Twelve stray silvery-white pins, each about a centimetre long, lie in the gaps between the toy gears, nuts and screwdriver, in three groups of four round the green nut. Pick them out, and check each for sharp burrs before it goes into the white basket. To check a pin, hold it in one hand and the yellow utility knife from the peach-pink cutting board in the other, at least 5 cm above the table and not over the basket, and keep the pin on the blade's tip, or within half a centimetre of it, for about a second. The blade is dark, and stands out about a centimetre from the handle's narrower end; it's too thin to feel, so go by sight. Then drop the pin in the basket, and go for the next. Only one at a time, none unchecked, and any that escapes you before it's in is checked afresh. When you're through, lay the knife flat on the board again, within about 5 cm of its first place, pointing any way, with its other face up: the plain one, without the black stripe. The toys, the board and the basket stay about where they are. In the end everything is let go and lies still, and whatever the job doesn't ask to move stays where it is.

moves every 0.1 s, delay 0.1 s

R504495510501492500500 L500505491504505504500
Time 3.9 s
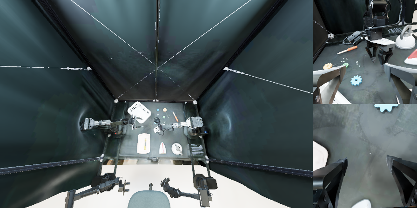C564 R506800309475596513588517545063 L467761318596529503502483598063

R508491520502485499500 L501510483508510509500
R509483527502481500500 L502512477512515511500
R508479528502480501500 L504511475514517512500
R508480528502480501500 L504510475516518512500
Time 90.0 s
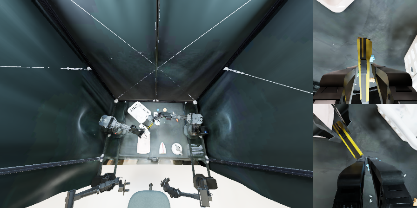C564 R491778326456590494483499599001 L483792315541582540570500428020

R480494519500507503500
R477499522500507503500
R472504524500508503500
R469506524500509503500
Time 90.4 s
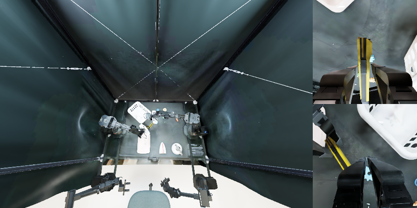C564 R483777332452588497491499600001 L483792315541582540570500428020

R467505525500509504500
R466506526500509505500
R468506527500509505500
R468506528501508504500
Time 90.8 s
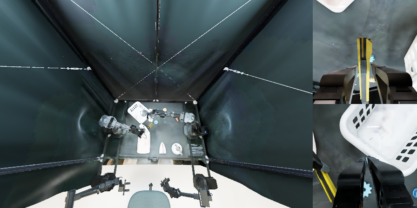C564 R471779339449586502502499600001 L483792315541582540570500428020

R468508528501508504500
R471509526500507504500
R473514525500505503500
R474518524501504502500
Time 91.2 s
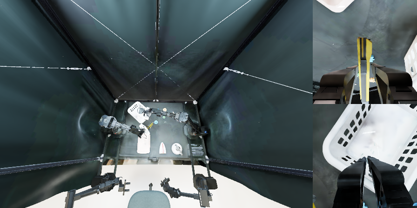C564 R460783348445583506510499599001 L483792315541582540570500428020

R477519522500504502500
R486509515500503502516
R494500509500501501516
R499495505500501501511
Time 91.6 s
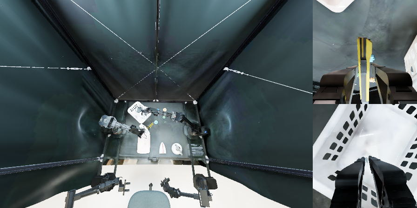C564 R454790353445583508513499599010 L483792315541582540570500428020

R499495503
R500495504
R500495503
R500495504
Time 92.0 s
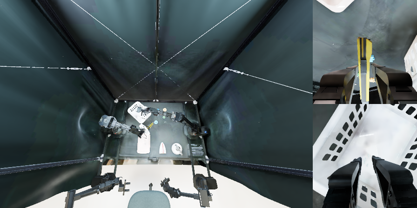C564 R454790353445583508513499599016 L483792315541582540570500428020

R511485504502492500500
R522473505503484499500
R531462507503480499500
R535459509502480499500
R539469507502480499500
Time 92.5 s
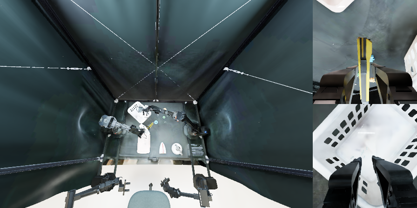C564 R460785354447585499492496600016 L483792315541582540570500428020

R542478505502479499500
R529485502501487499500
R531489503500488499500
R536490502501483499500
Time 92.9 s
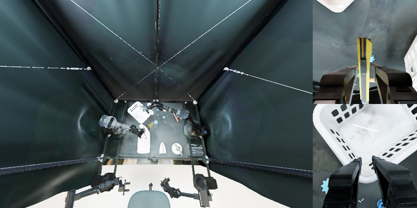C564 R472780356450586490470494595016 L483792315541582540570500428020

R530490501501487500500
R532491505501488499500
R538493503502483498500
R530492501501487499500
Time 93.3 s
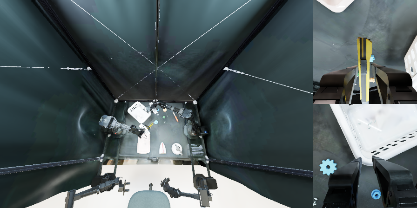C564 R483780357455588483452492587016 L483792315541582540570500428020

R532496502500487499500
R536501501501483499500
R529501501501487499500
R530504503501487498500
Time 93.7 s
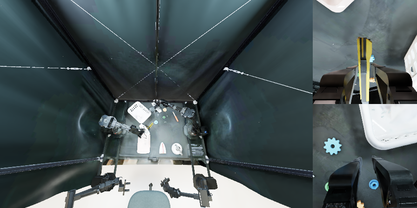C564 R494781358461589476435492576016 L483792315541582540570500428020

R533510501501483498500
R527508501501487498500
R529509503501487498500
R534513502501483498500
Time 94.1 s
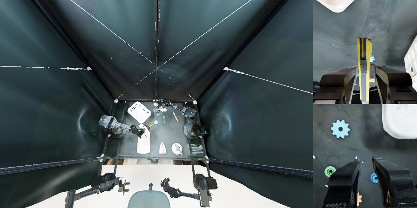C564 R503785359468590472422492563016 L483792315541582540570500428020

R528510501501487498500
R530510502501487498500
R534514501502483498500
R528511500501487498500
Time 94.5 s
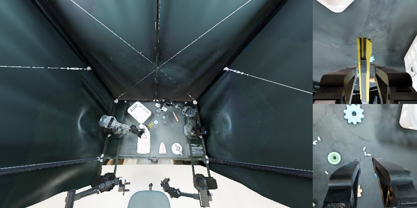C564 R512790360475592469412492546016 L483792315541582540570500428020

R531512501501487497500
R534514501501483497500
R529511501501487497500
R530512501501486497500
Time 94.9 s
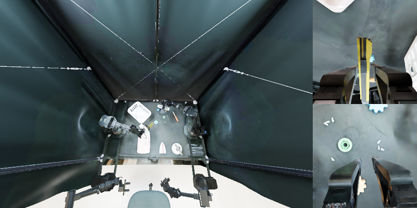C564 R521796361484593467404493528016 L483792315541582540570500428020

R535515501501483497500
R529512500500487498500
R528513500501487497500
R527515500501485497500
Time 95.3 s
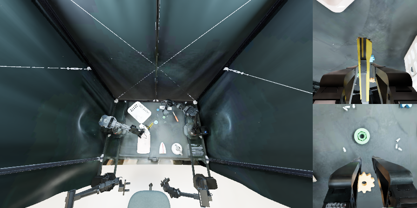C564 R530801362492594467401496510016 L483792315541582540570500428020

R524515498501487497500
R520516496499491498500
R515516494498493498500
R513516492497495498500
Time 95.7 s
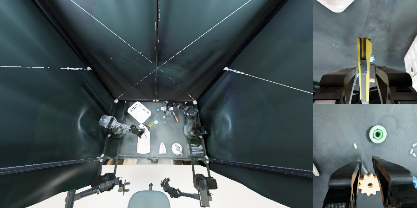C564 R536805362498595468400496495016 L483792315541582540570500428020

R512516492496496497500
R511514493496497497500
R510513493497497497500
R510512493497497497500
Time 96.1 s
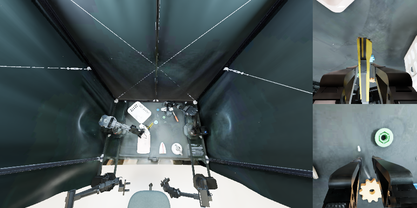C564 R537809361500594467400497491016 L483792315541582540570500428020

R510512493497497498500
R510513493497498497500
R508509494497499498500
R508507494497499498500
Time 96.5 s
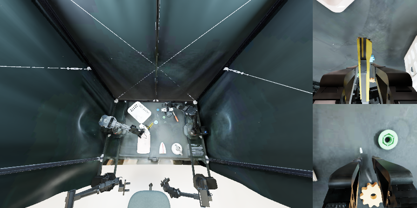C564 R538811360502594466401497488016 L483792315541582540570500428020

R508505494497499498500
R507505495498500498500
R507505495498500498500
R507504495498500498500
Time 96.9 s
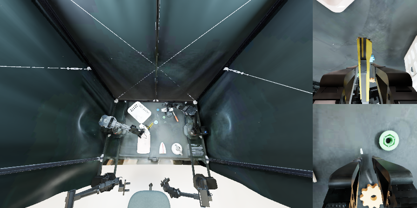C564 R539812360502594466401497488016 L483792315541582540570500428020

R507503495498500498500
R507503495498500498500
R507504495498500498500
R507504495498500498500
R506503496498500498500
R507503495498500498500
R507504495498500497500
R506503496498500498500
R507503495497500498500
R510507491494500497500
R513511487491500496500
R514513486491500496500
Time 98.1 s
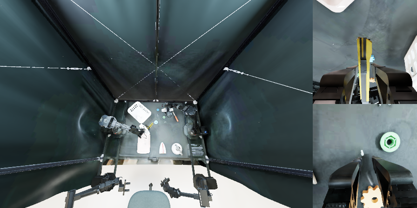C564 R539813359502593464401498488016 L483792315541582540570500428020

R514514486491500496500
R512511489493500496500
R510509490494500497500
R508507493496500497500
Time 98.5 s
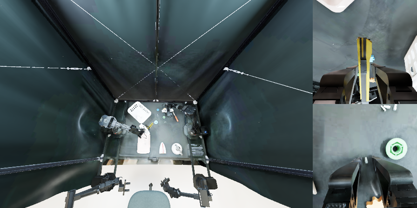C564 R541816357504591458401499488016 L483792315541582540570500428020

R508507494496500498500
R508508494497499497485
R509508493497499497485
R507508493497499497495
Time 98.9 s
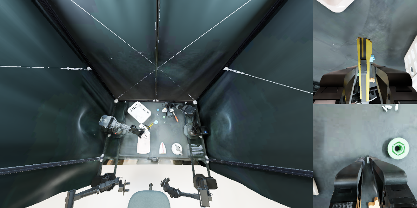C564 R542816357504590457401499489004 L483792315541582540570500428020

R506508493497499498500
R506507493497499498500
R506507493497499498500
R503489491497502498500
R502470489497505498500
R494464486498512498500
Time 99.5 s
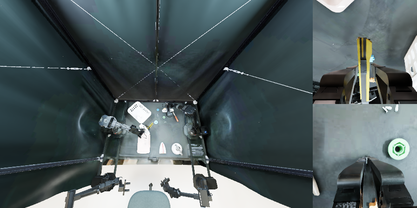C564 R542814356504589455400500490001 L483792315541582540570500428020

R487466485499518499500
R483473483500521500500
R483475482499522500500
R484478480499522499500
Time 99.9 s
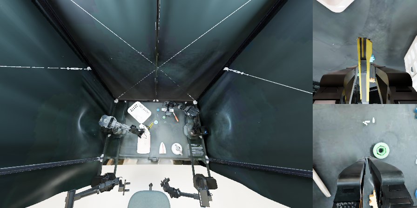C564 R537803353494590456401500514001 L483792315541582540570500428020

R483477481499522500500
R483478481499521500500
R483478482499522500500
R483478481499522500500
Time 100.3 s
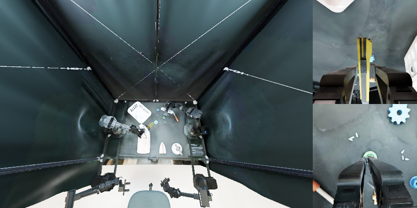C564 R530795349482590460409500541001 L483792315541582540570500428020

R483478481500522500500
R482480481500522500500
R481482481499522500500
R480485480499522500500
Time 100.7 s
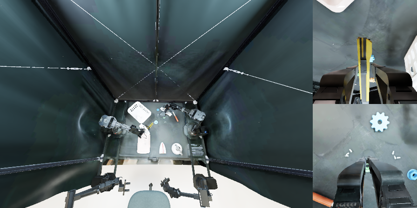C564 R523787344471590468425499566001 L483792315541582540570500428020

R478488479500522500500
R478490479500521500500
R478491479500521500500
R479491480500521499500
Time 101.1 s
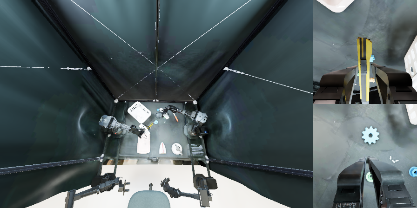C564 R514782338462590477448500585001 L483792315541582540570500428020

R478490481501521500500
R476489481501520500500
R474486483502520501500
R473490486502513501500
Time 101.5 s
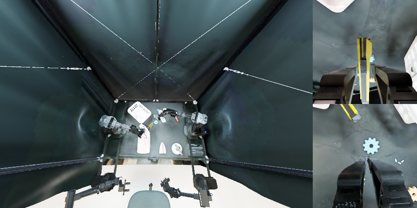C564 R506780332459590488474501597001 L483792315541582540570500428020

R475496489502506501500
R479501492
R487502496
R489503496
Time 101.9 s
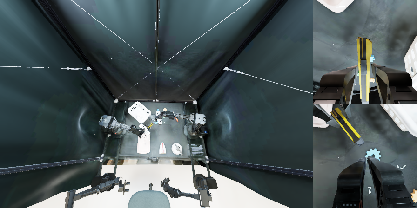C564 R498777328457590493483499598001 L483792315541582540570500428020

R489503497
R489502495
R490502494
R491502495
